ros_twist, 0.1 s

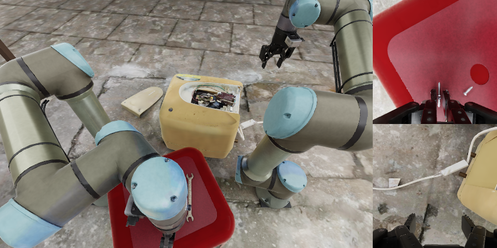R 451 -377 399, -1 0 -100, -17 99 0, 70. L -188 42 337, 0 0 -100, 99 -12 0, 12. Camera -271 1 888, 61 1 -79, 1 -100 -1

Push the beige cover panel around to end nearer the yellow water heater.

right_twist: {linear: {x: 0.000, y: 0.000, z: 0.000}, angular: {x: 0.00, y: 0.00, z: 0.00}}
right_gripper: {position: 0.070}
left_twist: {linear: {x: 0.000, y: 0.000, z: 0.084}, angular: {x: 0.00, y: 0.00, z: 0.00}}
left_gripper: {position: 0.016}
